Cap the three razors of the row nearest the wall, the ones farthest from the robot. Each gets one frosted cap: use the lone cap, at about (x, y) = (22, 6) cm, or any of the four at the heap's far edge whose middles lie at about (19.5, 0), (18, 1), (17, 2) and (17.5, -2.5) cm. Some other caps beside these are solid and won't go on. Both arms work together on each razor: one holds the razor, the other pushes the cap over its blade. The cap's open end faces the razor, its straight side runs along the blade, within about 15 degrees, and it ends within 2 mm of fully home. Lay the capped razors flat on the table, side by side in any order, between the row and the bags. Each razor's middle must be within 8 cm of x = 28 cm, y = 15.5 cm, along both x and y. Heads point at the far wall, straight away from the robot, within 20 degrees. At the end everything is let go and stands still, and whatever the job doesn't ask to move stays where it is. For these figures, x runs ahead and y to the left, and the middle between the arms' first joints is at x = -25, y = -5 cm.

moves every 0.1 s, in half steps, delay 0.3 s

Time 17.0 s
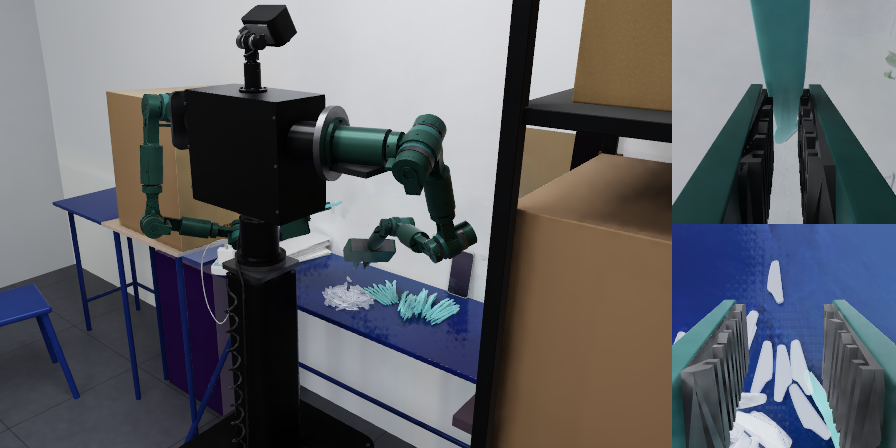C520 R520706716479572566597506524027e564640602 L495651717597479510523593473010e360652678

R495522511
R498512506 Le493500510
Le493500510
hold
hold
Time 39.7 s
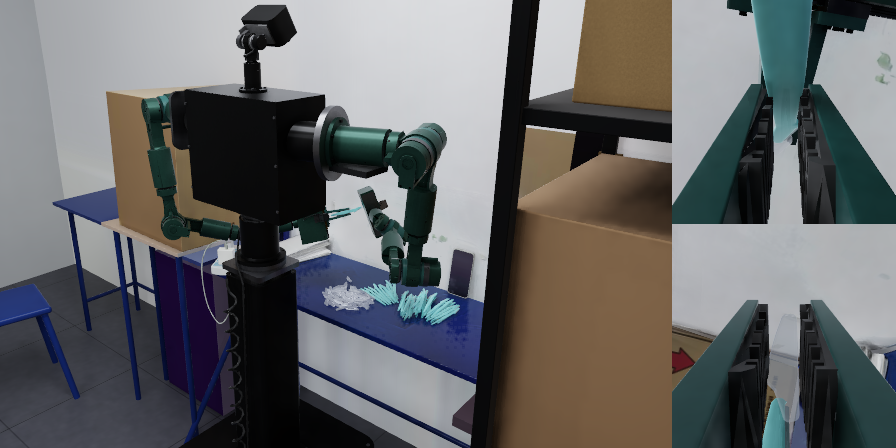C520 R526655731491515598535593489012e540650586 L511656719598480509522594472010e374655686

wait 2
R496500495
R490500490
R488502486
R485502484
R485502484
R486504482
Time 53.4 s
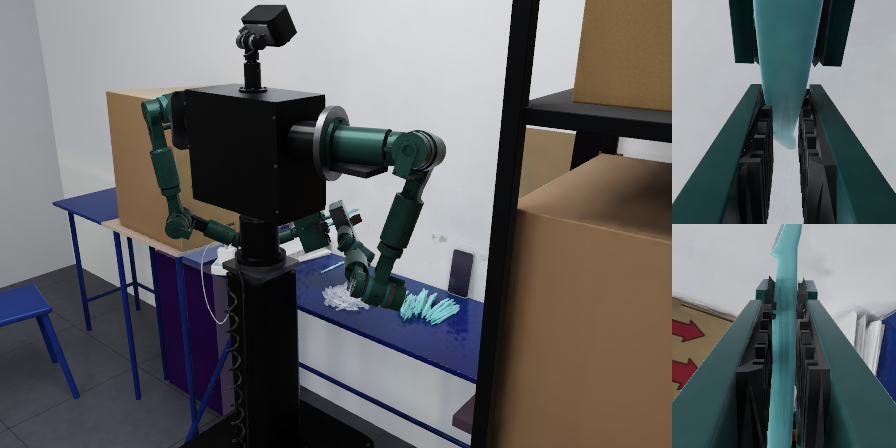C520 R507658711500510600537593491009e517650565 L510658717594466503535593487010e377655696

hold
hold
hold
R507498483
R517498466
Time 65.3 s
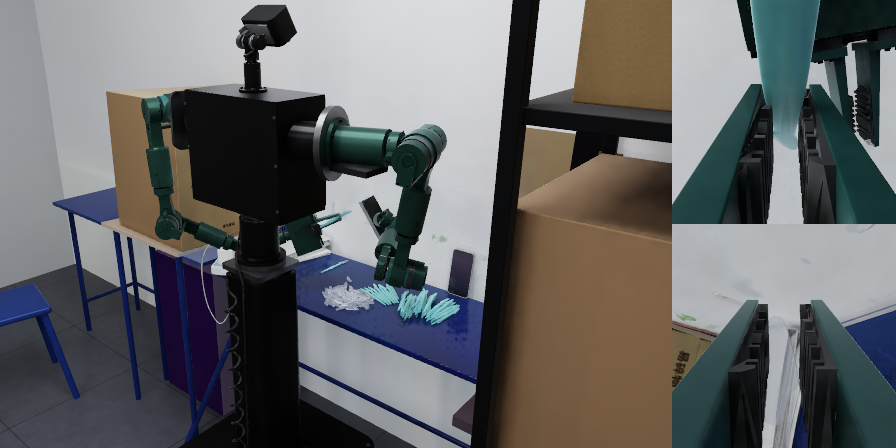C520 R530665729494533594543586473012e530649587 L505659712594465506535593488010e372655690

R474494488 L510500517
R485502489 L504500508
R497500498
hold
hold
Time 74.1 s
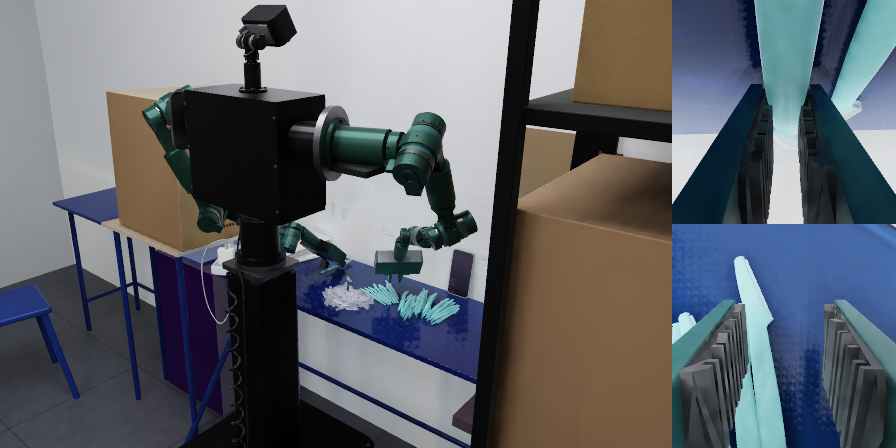C520 R550719721499577564600500502027e566635608 L505724763552567552430500571010e400651708

R502506504500498500495 L500500500500500500514
R505508506500498500495 L500500500500500500509
R504508505500500500494
R502508504500500500495
R502506504 L498486496
R502506504 L495472494
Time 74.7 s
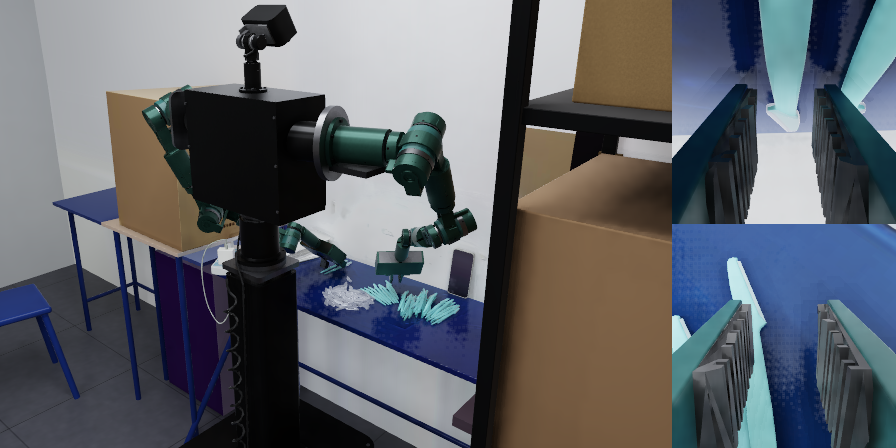C520 R551720721498577564600500503022e566634609 L505724763552567552430500571019e400651708

R500506503 L490456490
R500504503502498501500 L485442487
R502504501 L487458491
R500504500 L492476494
L495488496
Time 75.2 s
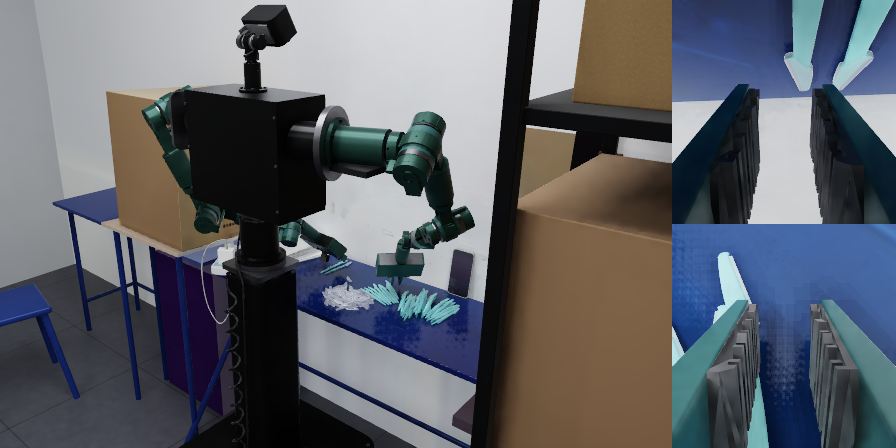C520 R552722722498577564600500504019e565633611 L506715760553567552430500572019e398652707

R500502500 Le497498510
R501506498 Le499498512
R502508494500502500500
R505506496498506499500
R509504501498508499500
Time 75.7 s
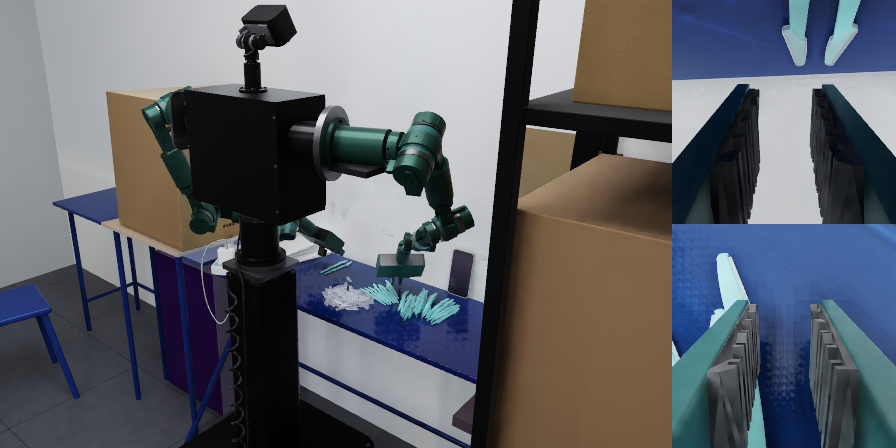C520 R552722723497576565600500504019e564633612 L504710759553567552430500571019e395653707

R514504505500514500500
R518504506500520500500
R519506504498522499500
R521506505498520499500
R516504505500518500500
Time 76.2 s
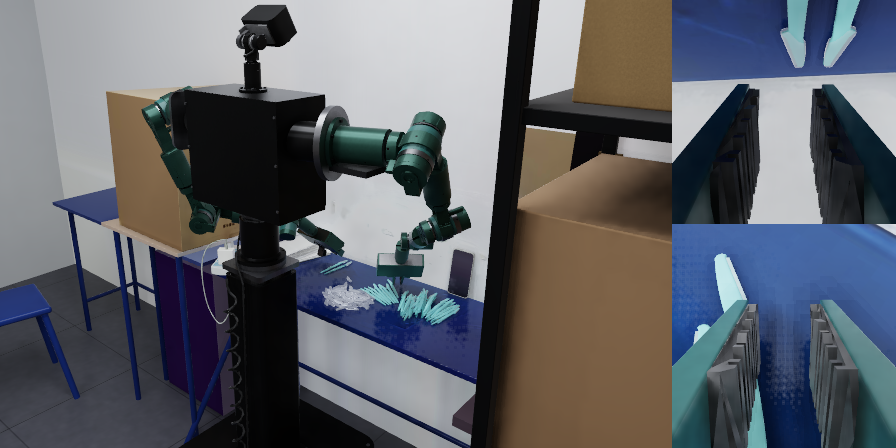C520 R554723724503576565600501494019e562633613 L503711759553567552430500571019e395653707

R515506503498516499500
R509494504498508499500
R504480508
R491474491503490500500
R480470476507480497500
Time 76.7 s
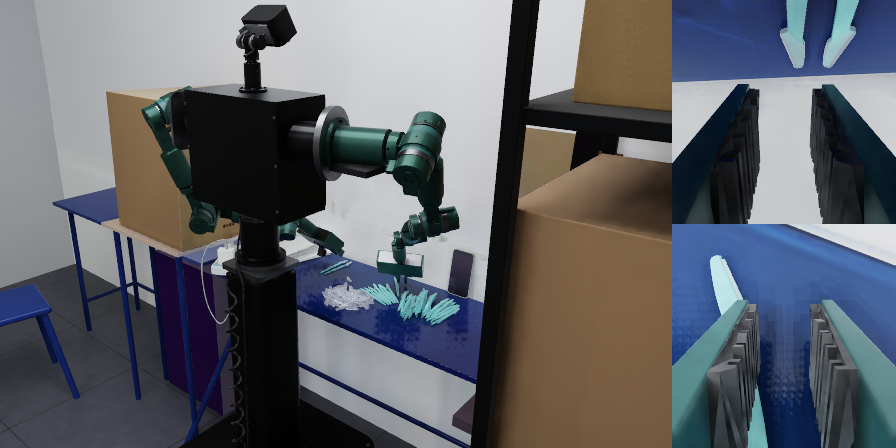C520 R558722726514576564597502477019e556631616 L503711759553567552430500571019e395653707

R475484462508476499500
R472492457508472499500
R485506479506484499500
R500522500
R500514503
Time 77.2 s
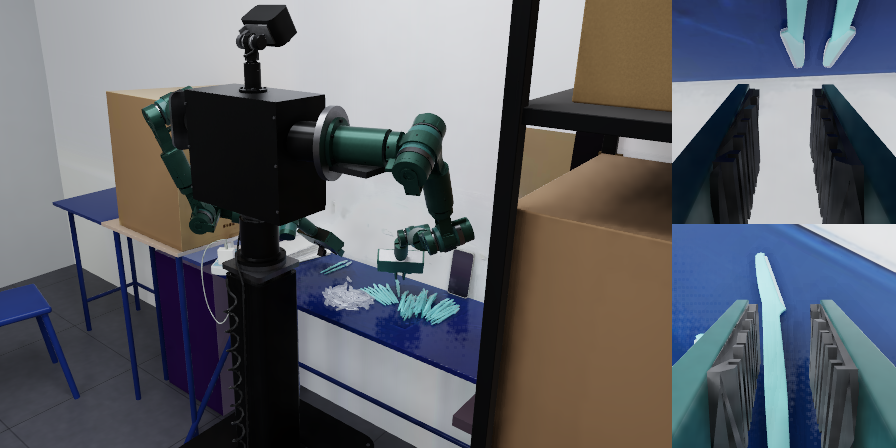C520 R554717721506573568600500491019e564638605 L503711759553567552430500571019e395653707

hold
hold
hold
R499506502498498499500
R499510502498496499500
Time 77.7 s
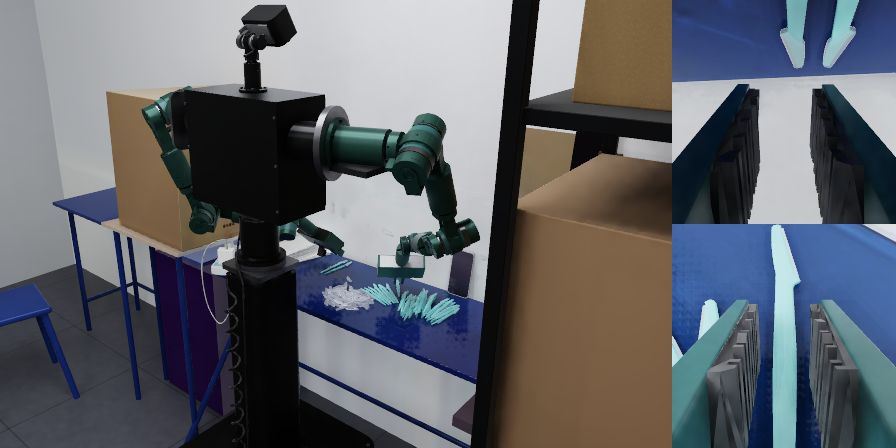C520 R554720719503572569600500496019e567638603 L503711759553567552430500571019e395653707

R499510502
R499510502499498502500
R499508502
R502506501
R500506500
R498504499
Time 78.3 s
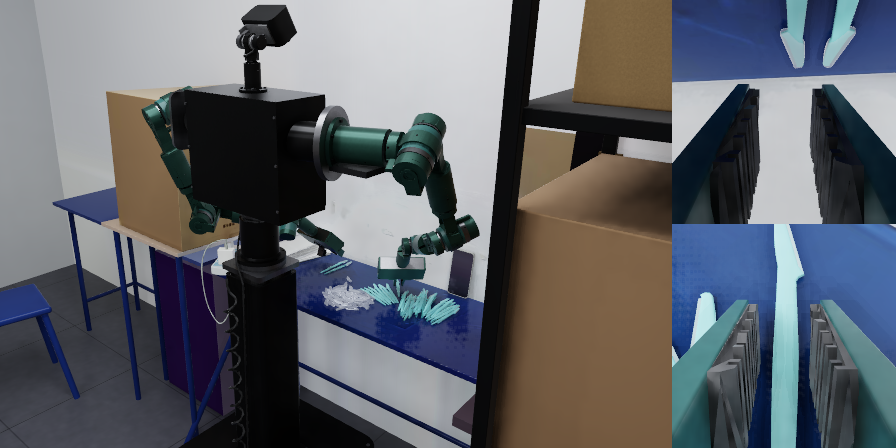C520 R554722720501573569600500498019e567637605 L503711759553567552430500571019e395653707

hold
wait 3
R500502500
hold
R498502499
R500502497
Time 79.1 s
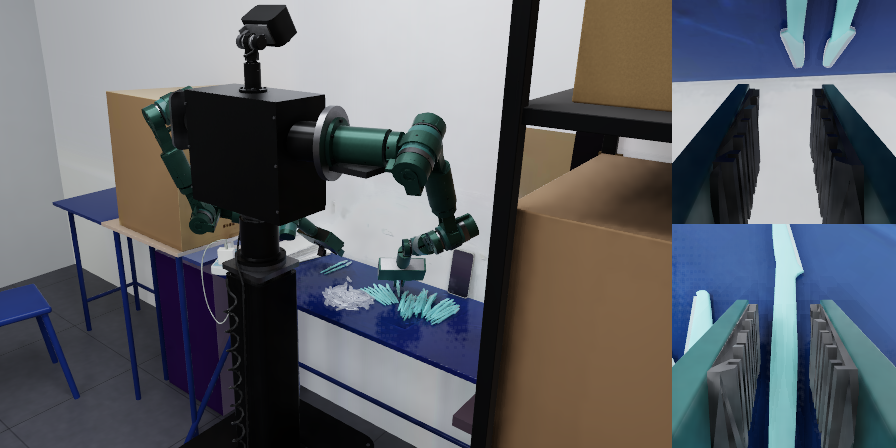C520 R554723720501573569600500498019e567637605 L503711759553567552430500571019e395653707

hold
hold
hold
hold
R500500500500500500495
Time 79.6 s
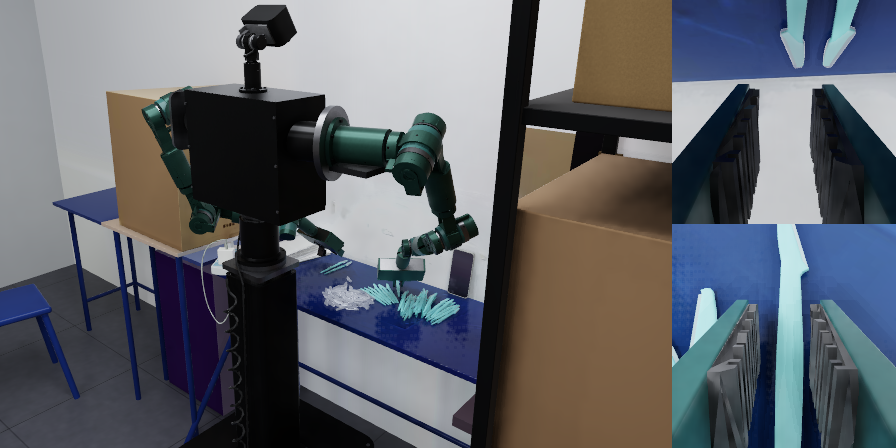C520 R553723720501572569600500498019e566637605 L503711759553567552430500571019e395653707

R500498503500500500495
R500500503500500500492
R500500500500500500493
R500500500500500500495
R500500500500500500495
R500498500500500500495
R500500500500500500505
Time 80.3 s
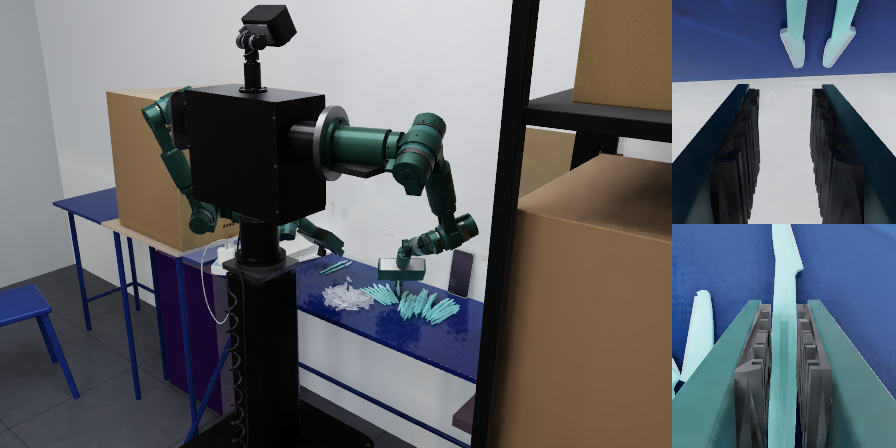C520 R554723720501572569600500498010e566637606 L503711759553567552430500571019e395653707

hold
hold
hold
hold
R496498502 L499496494495500494507
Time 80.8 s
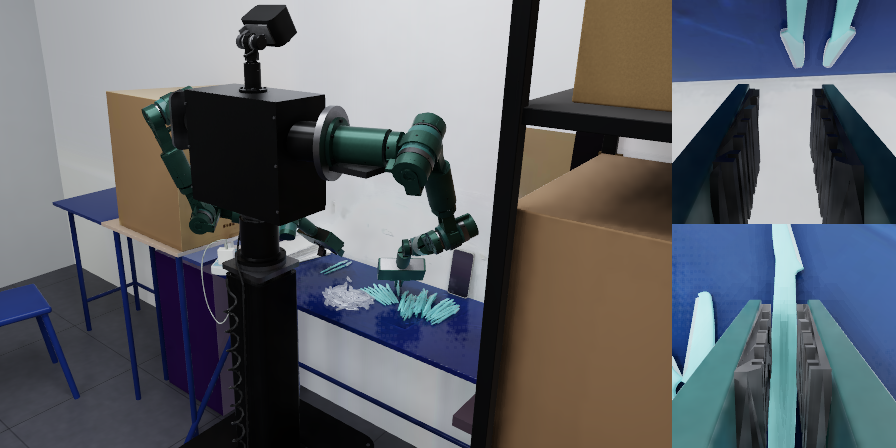C520 R554723720501572569600500498010e566637606 L503711759553567552430500571019e394653707

R493496503 L498490486487500488507
R495494504 L497472470473500473500
R495494504 L495456459463498459500
R496478505 L491450454458498455500
R500460507500498500500 L489446450457498454500
R480426498507504517500 L488444452456496456500
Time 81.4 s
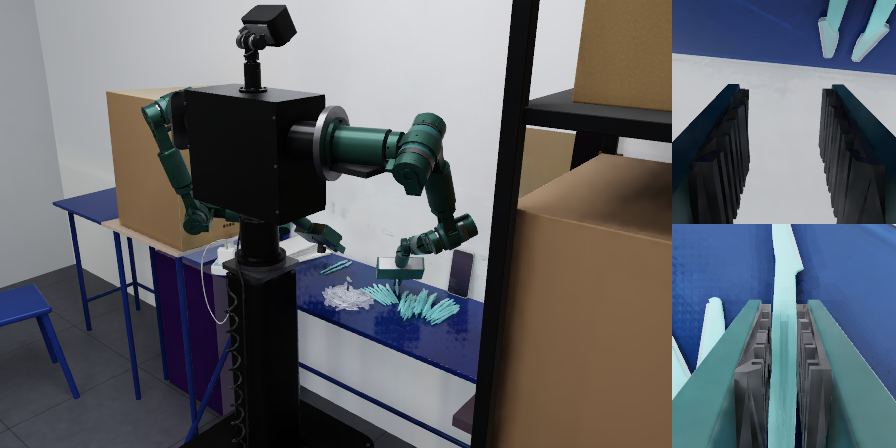C520 R553722721501572569600500498010e567637605 L504705755564565542432522569025e387654707

R459396488513512534500 L489446450454498457500
R442402478516516549500 L490444449453498456500
R430412474519520558500 L490446446453498456500
R426412476520526561500e455548426 L490444446453498456500
R427416475517528562500e427550427 L490444449453498456500
